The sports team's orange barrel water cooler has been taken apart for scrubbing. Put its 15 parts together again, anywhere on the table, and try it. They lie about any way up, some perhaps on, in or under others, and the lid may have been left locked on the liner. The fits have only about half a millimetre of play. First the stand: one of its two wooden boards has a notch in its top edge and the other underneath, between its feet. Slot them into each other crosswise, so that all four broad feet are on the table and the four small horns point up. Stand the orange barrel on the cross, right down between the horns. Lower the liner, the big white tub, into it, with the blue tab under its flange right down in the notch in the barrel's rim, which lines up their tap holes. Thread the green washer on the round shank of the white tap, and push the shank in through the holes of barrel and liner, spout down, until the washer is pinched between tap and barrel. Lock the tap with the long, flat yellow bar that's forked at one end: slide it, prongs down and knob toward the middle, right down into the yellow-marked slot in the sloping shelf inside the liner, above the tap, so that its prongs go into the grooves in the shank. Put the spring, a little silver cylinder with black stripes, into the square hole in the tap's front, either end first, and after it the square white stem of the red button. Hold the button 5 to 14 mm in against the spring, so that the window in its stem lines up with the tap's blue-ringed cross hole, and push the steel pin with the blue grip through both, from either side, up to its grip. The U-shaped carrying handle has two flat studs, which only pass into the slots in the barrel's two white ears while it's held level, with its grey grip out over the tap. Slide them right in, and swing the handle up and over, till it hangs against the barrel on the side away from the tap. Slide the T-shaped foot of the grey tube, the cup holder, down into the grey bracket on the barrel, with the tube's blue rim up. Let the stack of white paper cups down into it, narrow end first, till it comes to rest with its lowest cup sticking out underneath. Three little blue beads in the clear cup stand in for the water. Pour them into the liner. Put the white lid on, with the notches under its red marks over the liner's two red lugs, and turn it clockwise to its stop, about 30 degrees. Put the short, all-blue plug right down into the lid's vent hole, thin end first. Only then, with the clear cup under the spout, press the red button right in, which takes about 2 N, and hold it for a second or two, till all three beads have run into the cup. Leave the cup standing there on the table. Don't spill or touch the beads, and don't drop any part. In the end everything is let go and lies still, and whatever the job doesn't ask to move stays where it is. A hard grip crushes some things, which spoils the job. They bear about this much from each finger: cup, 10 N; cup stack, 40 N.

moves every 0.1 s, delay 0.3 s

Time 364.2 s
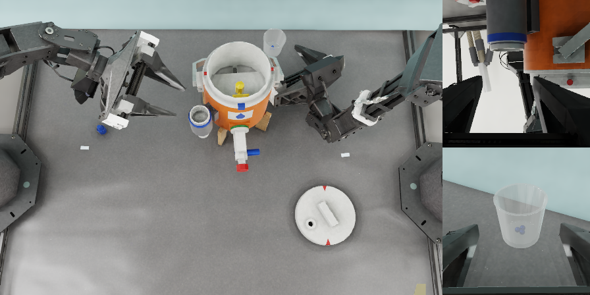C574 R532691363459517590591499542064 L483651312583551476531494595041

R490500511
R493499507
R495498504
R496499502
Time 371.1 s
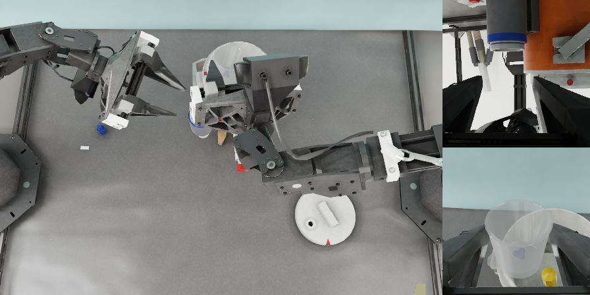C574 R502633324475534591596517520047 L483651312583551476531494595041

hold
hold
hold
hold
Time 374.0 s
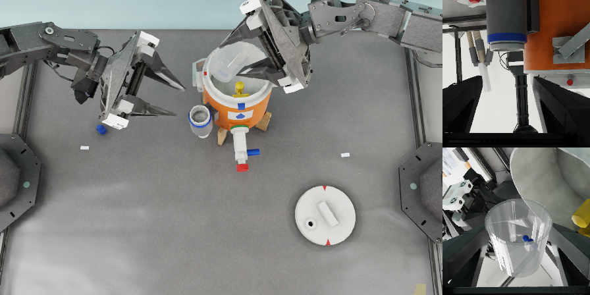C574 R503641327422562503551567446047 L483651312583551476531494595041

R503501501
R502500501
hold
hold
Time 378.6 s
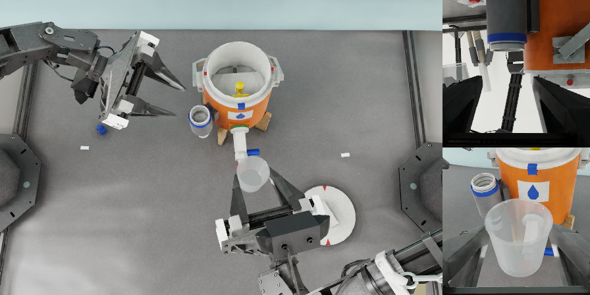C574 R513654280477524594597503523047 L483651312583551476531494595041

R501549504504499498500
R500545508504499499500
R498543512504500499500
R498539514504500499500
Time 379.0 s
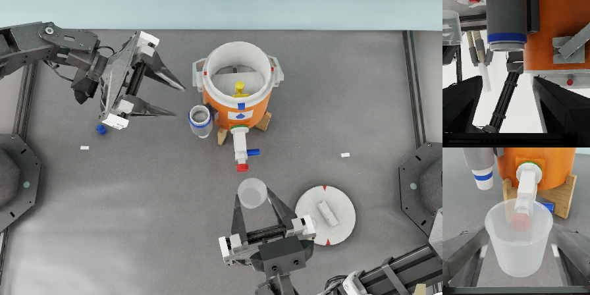C574 R513674279477522595597499524047 L483651312583551476531494595041

R498535514504500500500
R499520510503500501500
R499508505
R499500502
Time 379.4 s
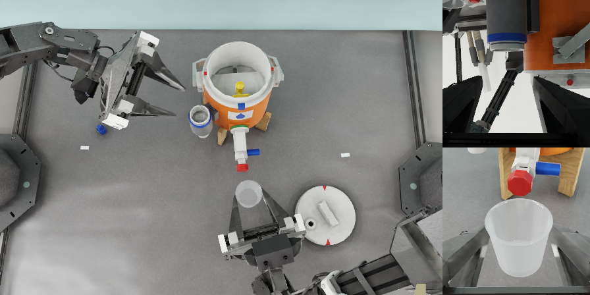C574 R513687283478520595597496524047 L483651312583551476531494595041

hold
R499498501
R499498501
R499498501
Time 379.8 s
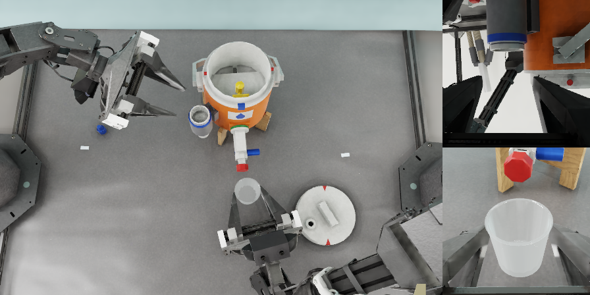C574 R513689284477520595597496524047 L483651312583551476531494595041

hold
hold
hold
hold
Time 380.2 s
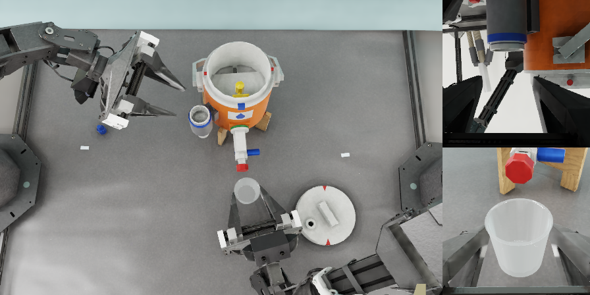C574 R512688284477518596597497524047 L483651312583551476531494595041

R498502510
R497505521
R497507530
R498508533
R498506530
R498504528
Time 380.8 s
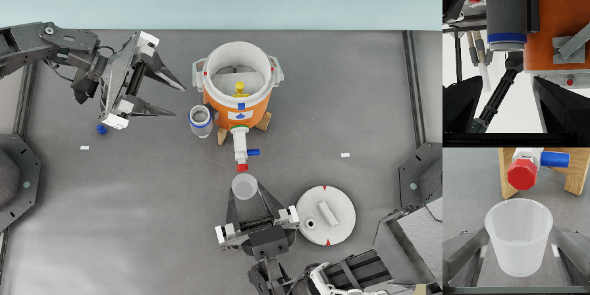C574 R511689290477518596597499524047 L483651312583551476531494595041

R498502525
R499500525
R500499516
R500498507
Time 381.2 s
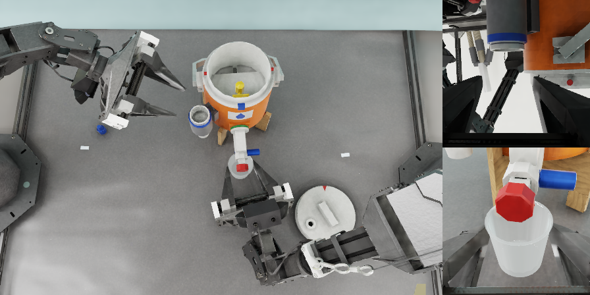C574 R509691300477518596597497524047 L483651312583551476531494595041

R501498500
R501497499
R501498499
R501497499
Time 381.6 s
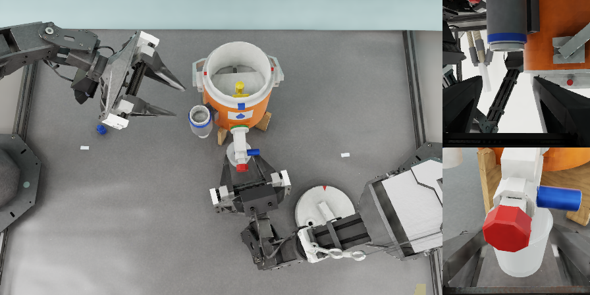C574 R509691303477518596597497523047 L483651312583551476531494595041

R501497499
R500497499
hold
hold
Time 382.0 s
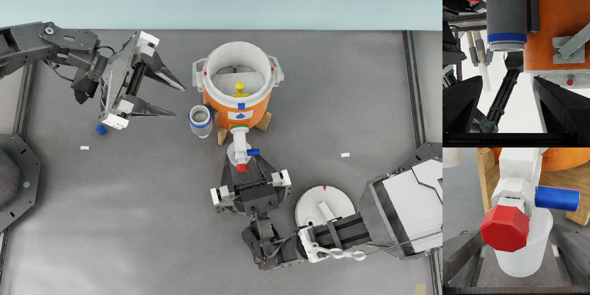C574 R509691303477518596597497524047 L483651312583551476531494595041

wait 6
R500503499
R500506499
R500508499
R500508499
R500507500
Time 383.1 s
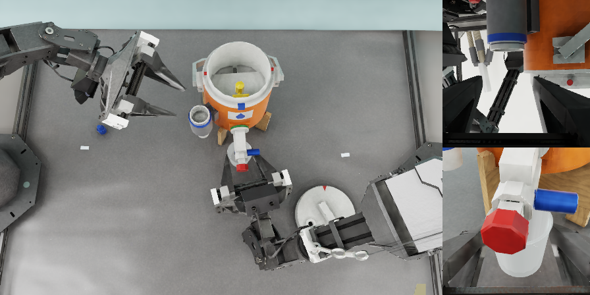C574 R509690303477518596597498524047 L483651312583551476531494595041

R500506500
R500506500
R500504500
R499502500
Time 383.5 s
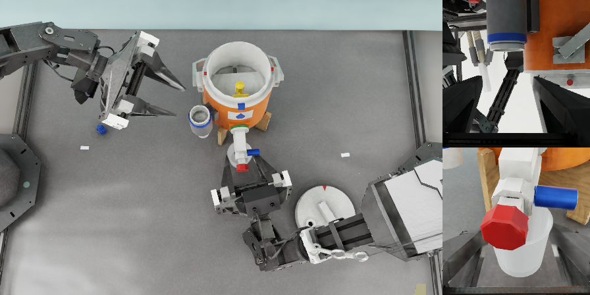C574 R509691303477518596597498524047 L483651312583551476531494595041

hold
hold
hold
hold
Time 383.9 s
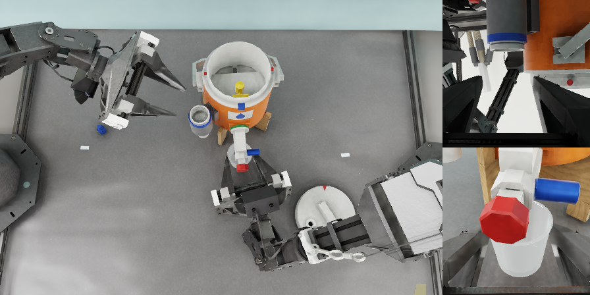C574 R509692303477518596597497524047 L483651312583551476531494595041

R500501500500499499519
R500501500500499499519
R500500501500500500511
hold
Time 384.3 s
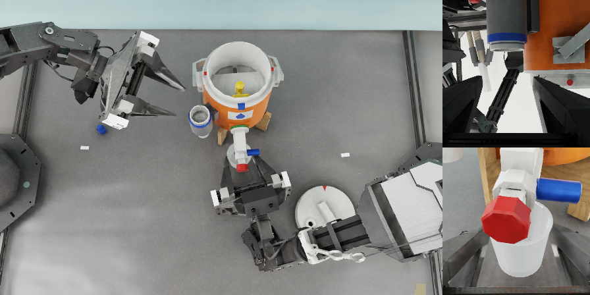C574 R509692303477518595597497524059 L483651312583551476531494595041

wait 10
R503491493
R505483486
R508472475499499499500
R510466467497498499500
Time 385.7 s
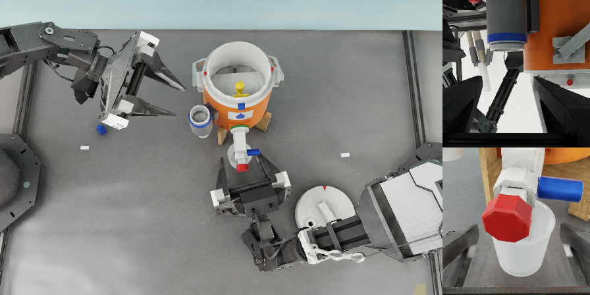C574 R510692302477518596597497524065 L483651312583551476531494595041

R516465462492497498500
R521468460489497497500
R524468460486497497500
R526467461485497496500
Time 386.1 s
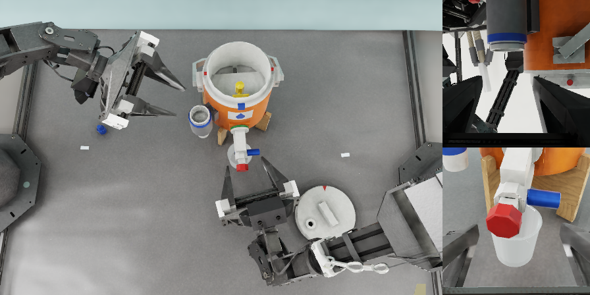C574 R513683294477521595597495525065 L483651312583551476531494595041

R528464463483496495500
R531463464481496494500
R531466470479496493500
R530468474479496493500
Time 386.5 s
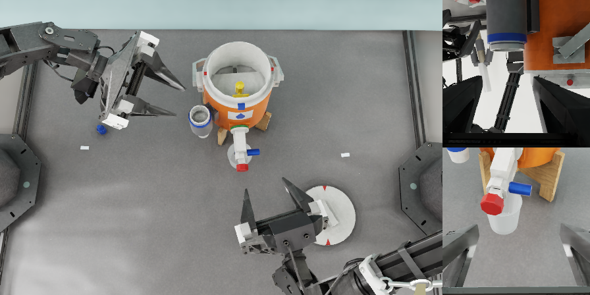C574 R522672281476538589596494529065 L483651312583551476531494595041

R529474481479496494500
R528480486479495494500
R526489491479495493500
R524495493479495493500
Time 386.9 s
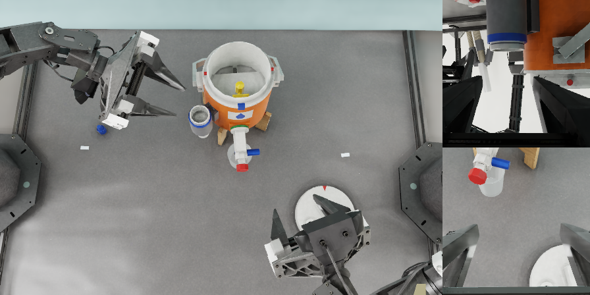C574 R533661272477561576594493534065 L483651312583551476531494595041

R522506496479496493500
R521515500479497493500
R520529501479497493500
R520539500479496493500
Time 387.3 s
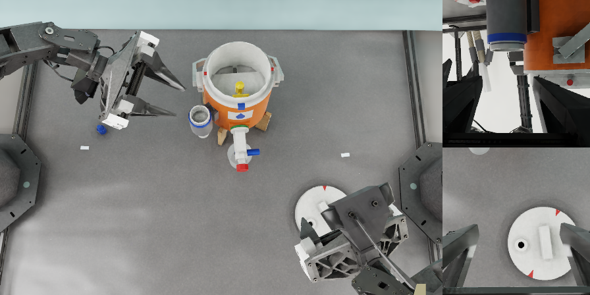C574 R543658270480580557591494541065 L483651312583551476531494595041

R518548499481496493500
R516552497482497494500
R509546499488498496500
R503540500492499498500
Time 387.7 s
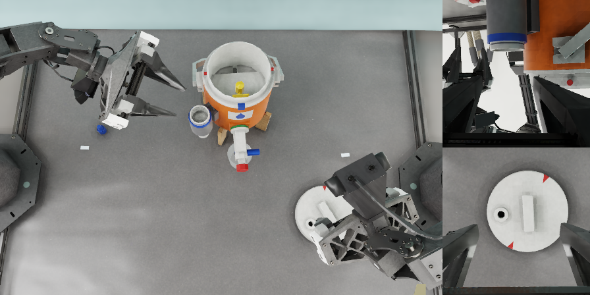C574 R551673271487594533588496547065 L483651312583551476531494595041

R500525500496499499500
R500513499
R500506498
R499504499
